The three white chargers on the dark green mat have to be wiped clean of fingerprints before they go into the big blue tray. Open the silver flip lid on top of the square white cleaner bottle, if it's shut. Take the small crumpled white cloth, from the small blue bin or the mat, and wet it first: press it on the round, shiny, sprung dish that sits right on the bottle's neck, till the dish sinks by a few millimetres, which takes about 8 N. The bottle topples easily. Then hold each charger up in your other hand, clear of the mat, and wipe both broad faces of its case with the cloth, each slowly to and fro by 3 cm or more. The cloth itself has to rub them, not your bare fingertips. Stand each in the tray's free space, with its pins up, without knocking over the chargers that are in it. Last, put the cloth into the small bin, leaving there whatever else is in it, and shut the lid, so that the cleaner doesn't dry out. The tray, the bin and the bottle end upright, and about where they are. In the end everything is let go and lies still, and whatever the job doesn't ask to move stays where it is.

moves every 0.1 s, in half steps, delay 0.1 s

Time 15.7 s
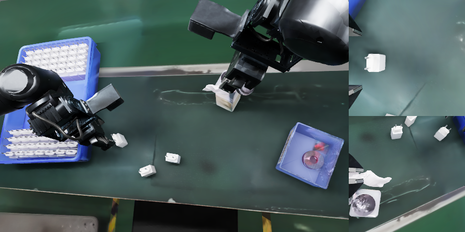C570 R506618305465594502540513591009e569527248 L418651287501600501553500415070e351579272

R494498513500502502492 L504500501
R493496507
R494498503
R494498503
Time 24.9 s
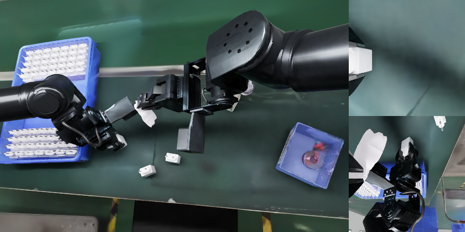C570 R455619298414550505450414503009e559537264 L419667285500600499551500414036e355577276

L504426511503504495490
L507422513503504495490
L520434519505512485490
L532446526509520474490
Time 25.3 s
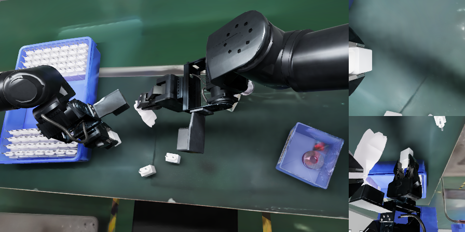C570 R455619298414550505450414503009e559537264 L420655285502600499550498413036e352571278

L536458526510522469490
L537468521508524470490
L538472517506524470490e470482483
L538472515506522470490e470476483
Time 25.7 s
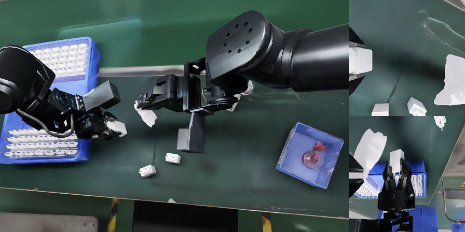C570 R455619298414550505450414503009e559537264 L427647290523597503534495406036e347569274

L532472518509522472490
L532474518509522472490
L534474516507522472490
L531476514507522472490
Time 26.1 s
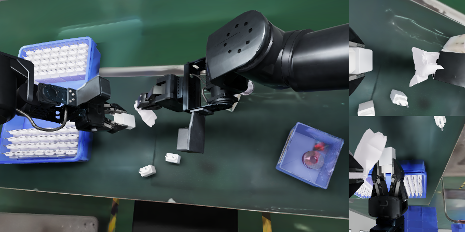C570 R455619298414550505450414503009e559537264 L436641295547588502514495401036e341566270

L516486511505512483490
R499514496 L512492508502510487490
R499524494 L518488511503512485490
R500528490 L514490511504510487490
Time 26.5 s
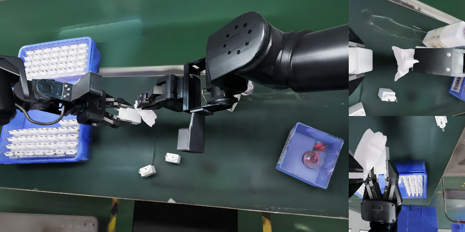C570 R455619298414550505450413502009e559537264 L440637297558582499503497400036e338565268

R500520492 L509492506502508489490
R500518492 L505494505501504494490
R501516494 L503498504501502496490
R501516494 L505496503501502496490
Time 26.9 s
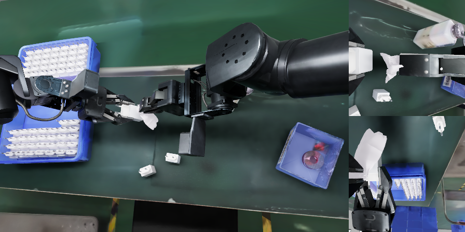C570 R455623297414550505450413503009e559539265 L443636298564577497497499400036e337565267

R501514494 L504498501501502496490
R501514494 L505496503501504496490
R499514494 L503498504
R499510496 L501498504
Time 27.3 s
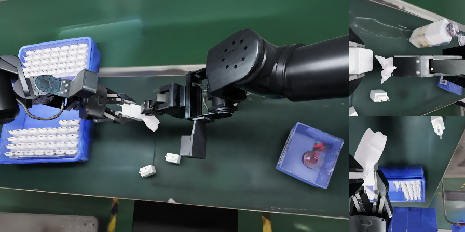C570 R455626296414550505450413503009e558540265 L444635299566575496495500400036e337565267

R499506496
R500504498
R500504498
R500504498
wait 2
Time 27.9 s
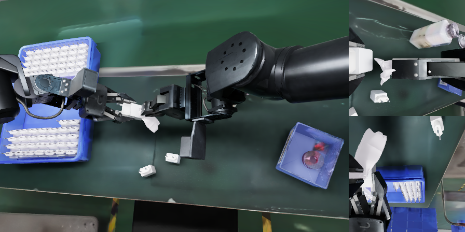C570 R455627296414550505450413503009e558541266 L444635299566575496495500400036e337565267

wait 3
R493508497
R487516496
R484518493
R491514494
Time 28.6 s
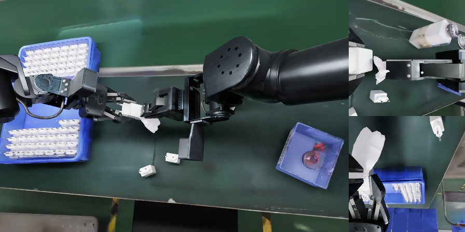C570 R454629295414550505450414503009e557542267 L444635299566575496495500400036e337565267

R497510493
R496508499
R493508503
R491508506
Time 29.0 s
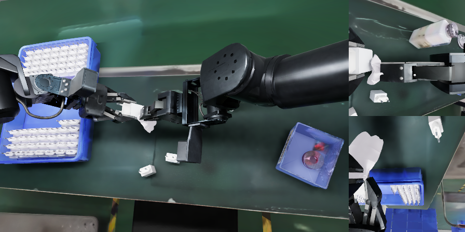C570 R453631295414550505450414503009e556544268 L444635299566575496495500400036e337565267

R493504505
R494502503
R496500503
hold
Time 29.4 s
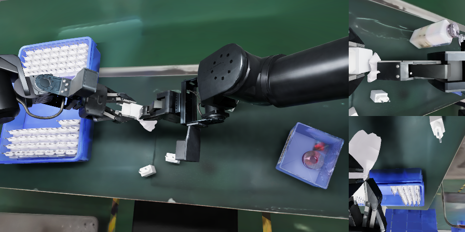C570 R452632295414550505450414503009e555544269 L444635299566575496495500400036e337565267

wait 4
R497500507
R496502513
R498502521 L504498499
R501500526 L506498497
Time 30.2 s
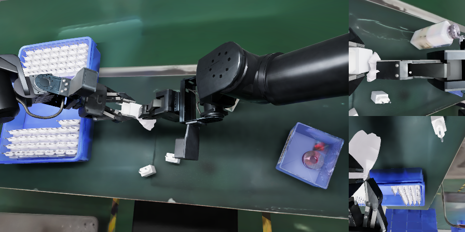C570 R451633296414550504450414503009e554545270 L443635300566575497495500400036e337565267

R503500534 L507496493
R503498534 L507496493
R502496530 L507496493
R503496526 L507496493
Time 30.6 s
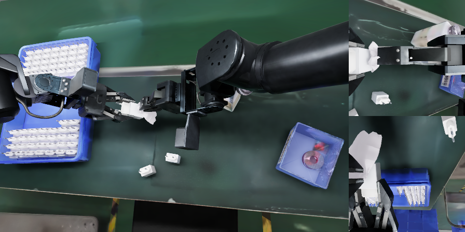C570 R452633302414550505450414503009e552544271 L443635300566575497495500400036e337565267

R503496518 L504498497
R503496514
R498496502
R497498494
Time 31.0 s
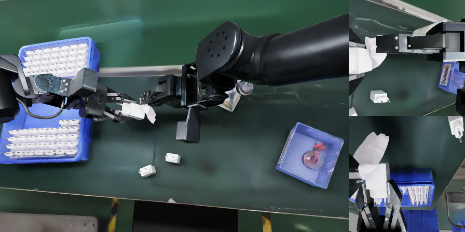C570 R452633305414550505450414503009e551544272 L444635299566575496495500400036e337565267

R495498483
R495500474
R495500462
R495498454
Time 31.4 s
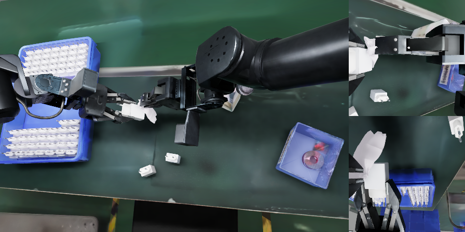C570 R452633305414551507449414503009e551544272 L444635299566575496494499400036e337565267

R494498448 L501498504
R494498446 L501498506
R494498448 L502498508
R497498456 L502498508
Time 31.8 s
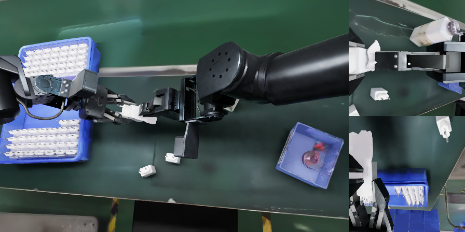C570 R452633298414551507450414503009e554544270 L444635298566575495494498400036e337565267

R500498467 L502498508
R502498477 L500498508
R502500491 L499498506
R502502498 L497500505
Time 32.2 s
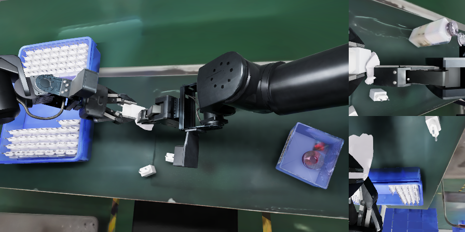C570 R451632293414550506450413503009e556545268 L444635298567575496494499400036e337565267

R502504508 L496502503
R499504516 L496502503
R501504524
R503502528
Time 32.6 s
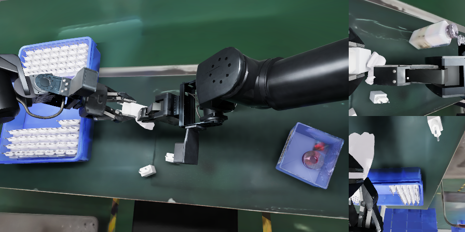C570 R451632294413550505450413503009e554544269 L444635300566575497495500400036e337565267

R505502524 L501500494
R505502526 L502500491
R501500518 L503500493
R501498518 L503500493
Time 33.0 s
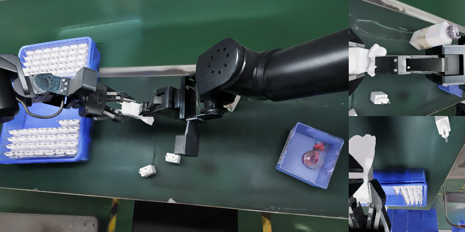C570 R451633299414550505450414503009e553544271 L444635300566575497495500400036e337565267

R501498514 L503500495
R500498512
R500498512
R500498512
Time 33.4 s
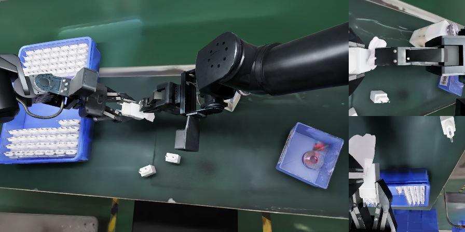C570 R452633301414550505450414503009e552544271 L444635299566575497495500400036e337565267

R500498508
R499498504
hold
hold
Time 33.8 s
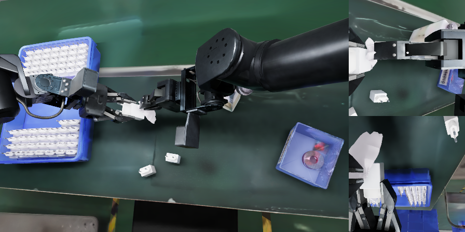C570 R452633303414550505450414503009e551544272 L444635299566575496495500400036e337565267

hold
hold
hold
hold
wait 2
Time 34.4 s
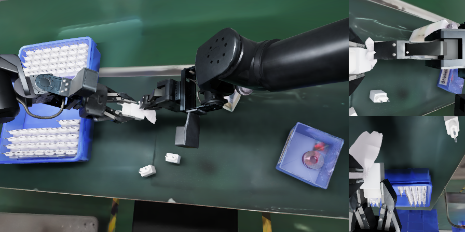C570 R452633303414550505450414503009e551544272 L444635299566575496495500400036e337565267

hold
hold
hold
hold
hold
R498502500
R496504499
R496504499
R498502498
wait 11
R498502490
R498502480
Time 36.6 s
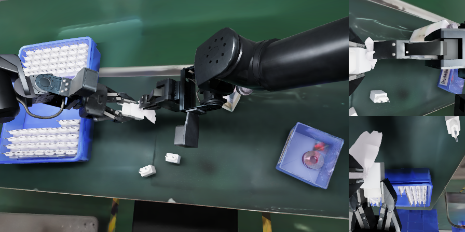C570 R451633303414550505450414503009e551544272 L444635299566575496495500400036e337565267

R498502470
R497502466
R499502464
R501504463 L503496504
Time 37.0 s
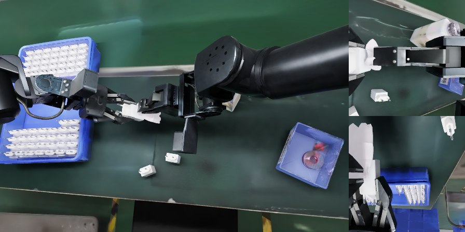C570 R451632300413550506450413502009e552544271 L444635299566575496494499400036e337565267

R504506467 L503496504
R505506473 L501496504
R506506480 L501496504
R507506484 L501498504
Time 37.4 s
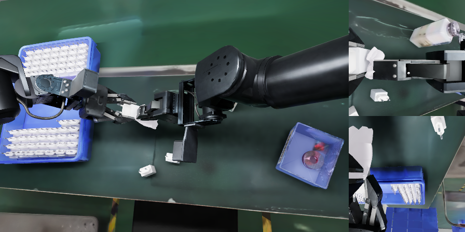C570 R450632295413549506451413503009e554544269 L444635298566575496494499400036e337565267

R505508495
R504510501
R502510512
R504510520
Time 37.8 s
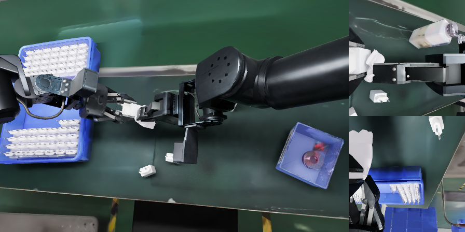C570 R450632294413549505451413503009e554544269 L444635299566575496495500400036e337565267

R504510530
R505510538 L501500496
R506508542 L503498493
R506506540 L503498493
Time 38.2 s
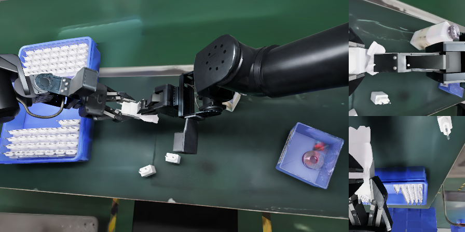C570 R451632300413549504451413503009e551544272 L444635300566575497495500400036e337565267

R506506533 L503498493
R508504529 L503498493
R508504521 L503500495
R507504515
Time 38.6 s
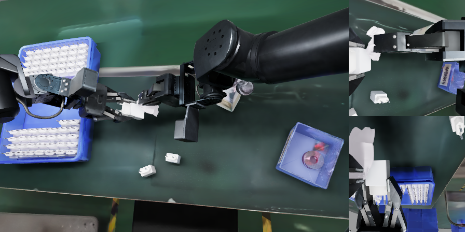C570 R451632306413550505450413503009e549544273 L444635299566575497495500400036e337565267

R505506503
R501506496
R499506486 L496502501
R499508476 L496502501
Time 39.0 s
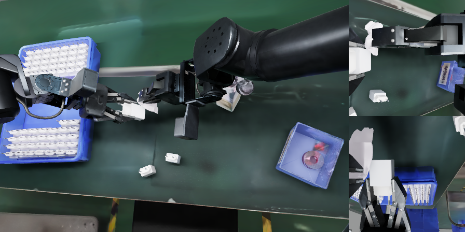C570 R451632307413550505450413503009e549544273 L444635299567574496494500400036e337565267

R502508467 L498502502
R501508465 L499502504
R502508469 L499500506
R503508471 L501498506
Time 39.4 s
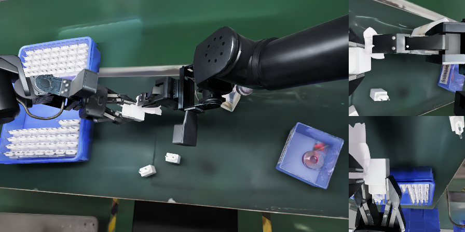C570 R451632304413550507450413502009e551544272 L444635298566575495494499400036e337565267

R503508473 L501498504
R503508471 L501498504
R501508475 L501498504
R502508479 L501498504
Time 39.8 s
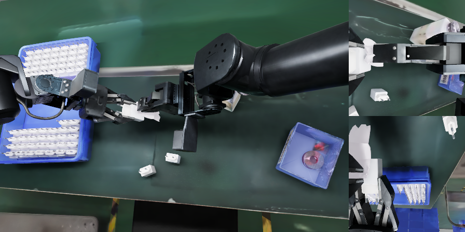C570 R451632301413550506451413502009e552544271 L444635298566575495494499400036e337565267

R502508477 L501496504
R504508479 L501496504
R505510483 L503496504
R504510491 L503496504
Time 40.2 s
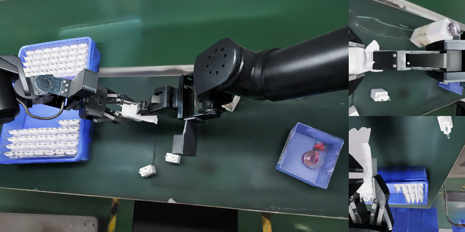C570 R450632299413549506451413503009e552544271 L444635298566575496495499400036e337565267

R505508493 L503496504
R505508493
R505508493
R505508493
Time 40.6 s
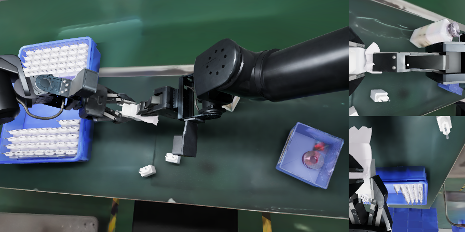C570 R450632298413550506451413503009e553544271 L444635299566575496495499400036e337565267

R503506495
R503506495
R503506495
R503506495
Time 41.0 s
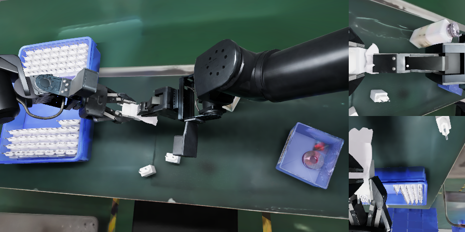C570 R451632298413550505450413503009e553544271 L444635299566575496495499400036e337565267

R503506495
R501506496
R501506496
R503506495
R503506495
R501506496
R513496495
R523486493
R528482497 L498504498530534498490
R527480503 L491510498559566499490
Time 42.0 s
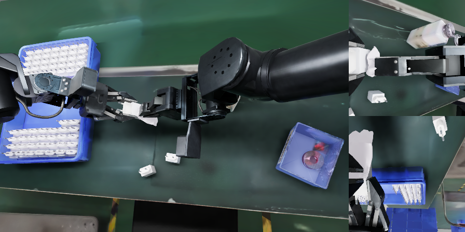C570 R453630297413550504450413503009e554542269 L446633300568574497489507401036e337565267

R522484508 L487518486563574500490
R515490503 L484520493564574502490
R509494502 L483520495564572502490
R505498503 L485518499565572500490e504508501
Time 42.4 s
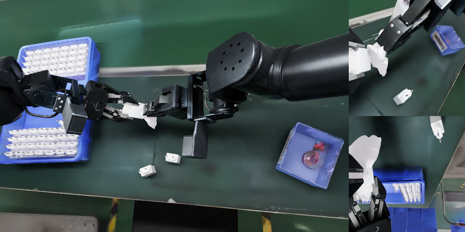C570 R456628296414550504450413503009e557540267 L446633299568573496441551438036e336564266

R503500504 L488516502565572500490e509510506
R503500504 L493514503565570498490
R505500503 L494510503567572497490
R505500503 L495506507567572497490
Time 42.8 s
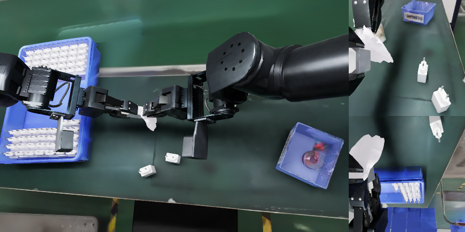C570 R456628296414550504450413503009e557540267 L445634298567574495427567510036e338564268

R500502502 L495504507567572497490
R496504503 L497502505569572497490
R490508500 L500500500568574495490
R485512499 L502500498566574495490e495504493
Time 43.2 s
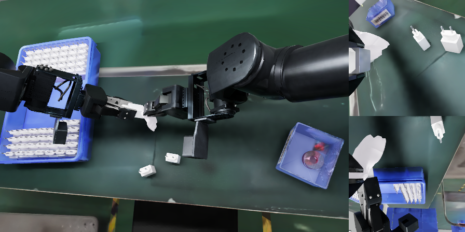C570 R456628297414550505450414503009e557540267 L444635299567574496455544577036e339561271

R482516500 L501502496566574495490e489506486
R480518500 L502502491566576495490
R482516500 L499506486536544497490
R484514499 L501504484506512497490
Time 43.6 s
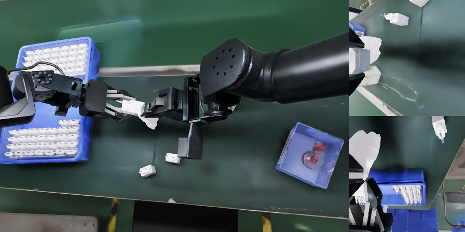C570 R453631297414551505450414503009e555542269 L444634301566575498501502600036e338560269

R488508500 L502502491
R490504502 L505500493
R494502509 L507498493
R495502517 L507498493
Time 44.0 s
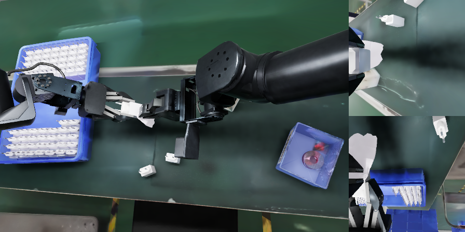C570 R452633297414551505450414503009e553544270 L443635300566575497506499600036e337560269

R497500525 L509496492
R497500529 L507496493
R499498535 L508496490
R498498533 L508496490
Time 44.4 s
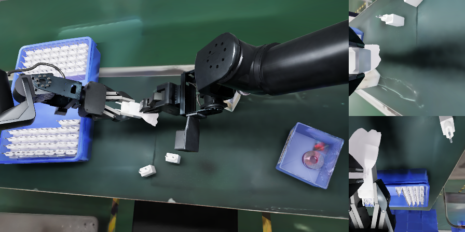C570 R452633301414551505450414503009e551544272 L443635300566575497505499600036e337560268

R499496529 L506498491
R499496525 L507498493
R498496521 L505498493
R497494515 L505500493
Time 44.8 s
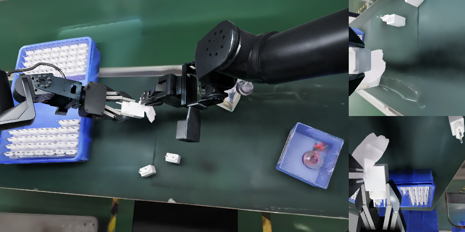C570 R452633306414551505449414503009e549543273 L443635300566575497506499600036e337560268

R494496503 L503500495
R493498493
R490498482 L497504505
R491500473 L495504505
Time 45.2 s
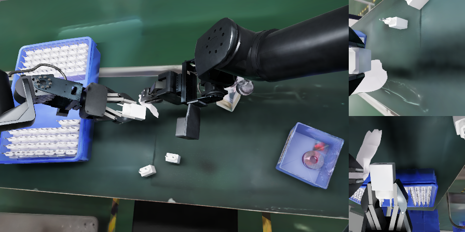C570 R452633308414551506449414503009e549543273 L445635298567574495507500600036e337560269

R493500463 L497502505
R493500454 L497500507
R492500447 L498500509
R491500441 L496498513
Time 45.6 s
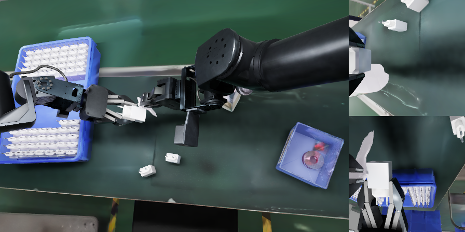C570 R452633304414551508449414502009e551543272 L444635297567574494507501600036e337561268

R491500441494496503492 L497496515
R490498439494494503492 L498496519504496501490
R491498443494492503492 L498494521504496501490
R490498449493492503492 L499494525506496501490
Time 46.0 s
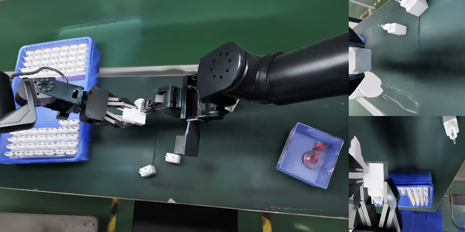C570 R453633300414551510449414502009e554543270 L444636295566574492508504600036e337561268

R488498460493494503492 L499492527508496498490
R486500468492494502492 L499492527508496498490
R486502480492494502492 L499492527508496498490
R492506502 L499492515
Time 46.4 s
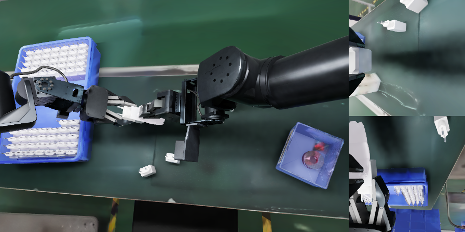C570 R452632297414550508450413503009e554543269 L444636297567574494507502600036e337561269

R496504519 L502492508
R496504523 L503494504
R497502517 L504496499
R499500515 L503498495
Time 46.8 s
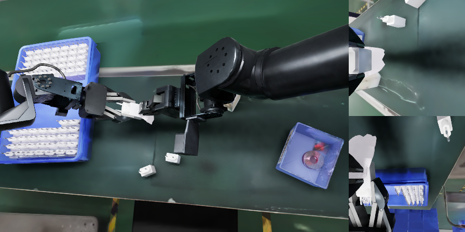C570 R451633299414550505450413503009e552543271 L443635300566575497505500600036e337560268

R497500517 L505498493
R498500519 L505498493
R496500513 L503498493
R496498511 L503498493
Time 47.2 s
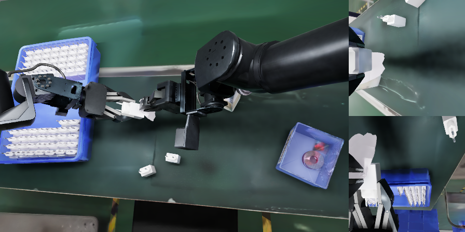C570 R452633302414550505450414503009e551543272 L444635300567575497505500600036e337560268

R496498511 L503500495
R496498513 L501500496
R496498511
R496498509
